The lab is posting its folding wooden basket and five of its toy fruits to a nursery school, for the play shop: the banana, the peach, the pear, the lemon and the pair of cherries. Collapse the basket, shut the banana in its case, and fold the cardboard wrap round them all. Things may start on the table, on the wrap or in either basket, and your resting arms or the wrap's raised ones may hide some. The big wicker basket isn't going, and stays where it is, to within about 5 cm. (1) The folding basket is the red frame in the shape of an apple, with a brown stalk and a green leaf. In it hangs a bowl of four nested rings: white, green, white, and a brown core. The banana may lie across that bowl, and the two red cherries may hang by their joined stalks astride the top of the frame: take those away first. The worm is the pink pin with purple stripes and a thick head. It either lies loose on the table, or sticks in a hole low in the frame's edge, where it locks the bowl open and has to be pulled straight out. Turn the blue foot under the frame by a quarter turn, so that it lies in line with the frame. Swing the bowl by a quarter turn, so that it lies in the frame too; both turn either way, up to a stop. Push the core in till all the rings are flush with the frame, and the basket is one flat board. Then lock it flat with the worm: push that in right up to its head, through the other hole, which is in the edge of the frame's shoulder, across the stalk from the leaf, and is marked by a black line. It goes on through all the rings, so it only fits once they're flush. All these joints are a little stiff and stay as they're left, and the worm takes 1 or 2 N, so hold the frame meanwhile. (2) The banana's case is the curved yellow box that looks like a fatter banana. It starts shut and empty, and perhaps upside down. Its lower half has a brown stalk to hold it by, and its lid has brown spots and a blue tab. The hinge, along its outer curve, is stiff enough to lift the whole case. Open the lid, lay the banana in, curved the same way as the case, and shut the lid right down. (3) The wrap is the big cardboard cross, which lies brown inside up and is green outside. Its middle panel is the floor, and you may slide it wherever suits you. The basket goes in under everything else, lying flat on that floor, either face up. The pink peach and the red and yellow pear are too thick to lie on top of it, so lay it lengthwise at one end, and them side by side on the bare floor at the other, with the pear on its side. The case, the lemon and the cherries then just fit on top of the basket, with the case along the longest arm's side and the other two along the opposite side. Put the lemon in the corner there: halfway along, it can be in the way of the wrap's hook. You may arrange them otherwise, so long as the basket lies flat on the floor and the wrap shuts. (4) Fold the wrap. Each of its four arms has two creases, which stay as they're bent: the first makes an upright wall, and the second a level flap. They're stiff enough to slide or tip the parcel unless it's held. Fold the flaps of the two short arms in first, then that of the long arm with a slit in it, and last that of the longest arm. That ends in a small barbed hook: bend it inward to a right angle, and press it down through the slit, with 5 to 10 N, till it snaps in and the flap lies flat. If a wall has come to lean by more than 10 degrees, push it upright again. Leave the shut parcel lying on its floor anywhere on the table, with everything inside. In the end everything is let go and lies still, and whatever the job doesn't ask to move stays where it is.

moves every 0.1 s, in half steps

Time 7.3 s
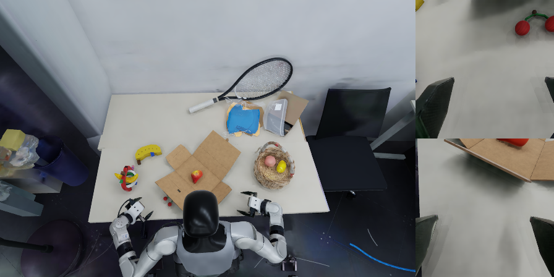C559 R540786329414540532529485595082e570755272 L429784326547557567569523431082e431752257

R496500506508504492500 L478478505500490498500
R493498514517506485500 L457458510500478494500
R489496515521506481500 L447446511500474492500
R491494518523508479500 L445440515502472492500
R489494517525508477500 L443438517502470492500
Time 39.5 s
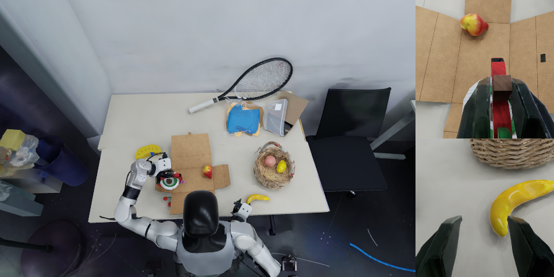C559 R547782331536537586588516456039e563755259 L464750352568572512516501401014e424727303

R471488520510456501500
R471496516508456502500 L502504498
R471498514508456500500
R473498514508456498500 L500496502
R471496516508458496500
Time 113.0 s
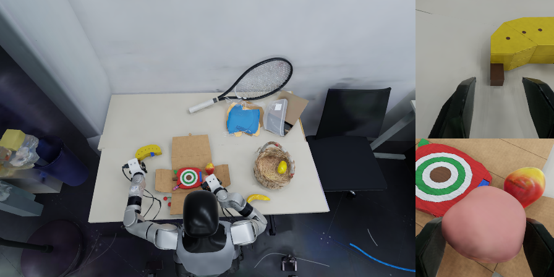C559 R501780355456556570584497555058e557765302 L408784382471551581594499534041e427748300

hold
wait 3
R500522502 L495516512
R500544506 L493532526498500502500
R504552506 L486538531
R508546506498500496490 L481538525496500506500
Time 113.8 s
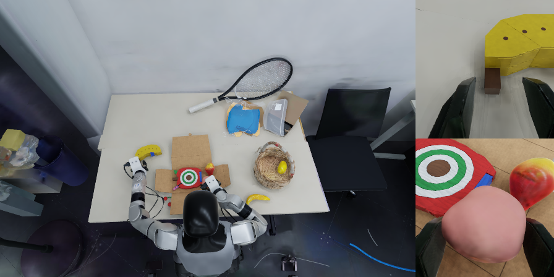C559 R500785355455555570583498555058e557765300 L408789386472551581594497534041e431750306

R506528502 L481532515496500506500
R506516500 L485528511496502506500
R506508498498500498514 L490516505
R506508498498500498513 L492508500
R506508498498502498509
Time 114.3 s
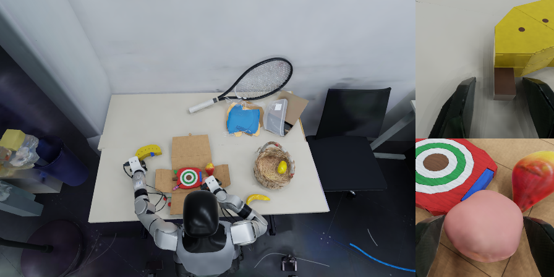C559 R500787356455556570583498556068e557765300 L406793388471552580594499535041e436750312

R506508498 L506498502
R506506500 L504498502
R504504500 L504498504
L500498502500500502460
L500498502502500500460
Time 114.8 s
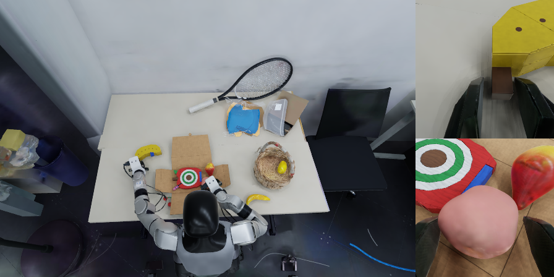C559 R501788356456557569583498555069e557765299 L406793388471552581594500534021e436750312

L504500502502500500474
L502500500500500500485
L502500500500500500485
L502500500500500500485
R504470494
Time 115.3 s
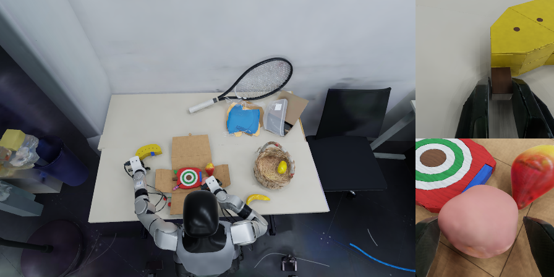C559 R501788356456557570584497555069e558765300 L406793389472551581594500533016e436750312

R507442488
R503444486
R500442492502496504500
R498440494502494504500
R496448504506496508480 L498470500
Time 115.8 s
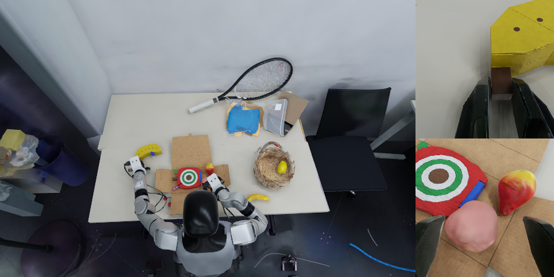C559 R503777355456556570583496555065e558764302 L406792388471552581594501534016e435750312

R491466510509498511480 L500440500
R493484510508500508488 L508450502
R493484514512504509480 L523444511504506494490
R491486512516504509481 L522434507502508494490
R489486515521508513470 L543442511504520496490
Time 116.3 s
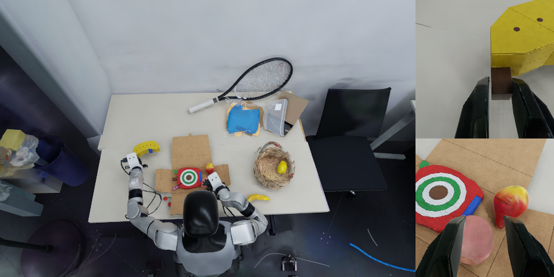C559 R502773357455548575585498553028e558765301 L406781388472552581595502531016e429746307

R487484517525508515479 L575466514504532496490
R489484513519506511489 L569482516504528496490
R491486516519506511492 L566484510504528498490
R489488515523508513493 L574486508504530498490
R491490516523508513500 L572482510506528498490
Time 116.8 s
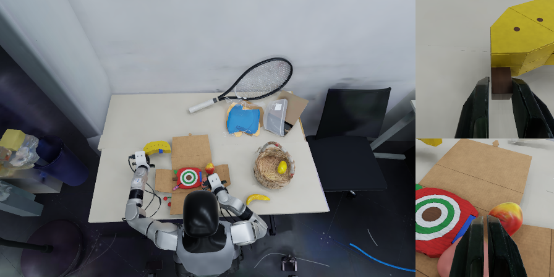C559 R501771361457531585589498546001e557767297 L421778390491551585599500510016e428745306

R489488513523508513496 L576482508504528498490
R489486513523510515500 L578484505504530500490
R489488511523510513500 L578484505504530500490
R492490506516504509500 L578482505504530500490
R494494502508500504500 L580482503504530500490
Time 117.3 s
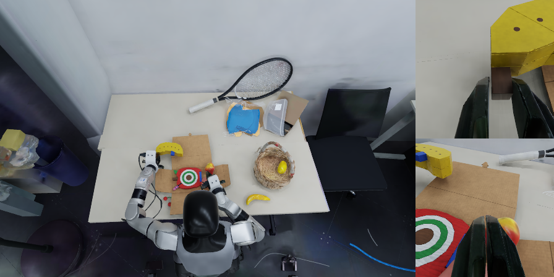C559 R501770364461516591592498539000e554769294 L437777390509551585599500489016e428745306

R494496498 L582480503504530498490e510510509
R494498498 L584482501504532498490e511512511
R492498496 L584478501504532498490
R492498496 L574476500506528500490
R496498498 L580476499506530498490
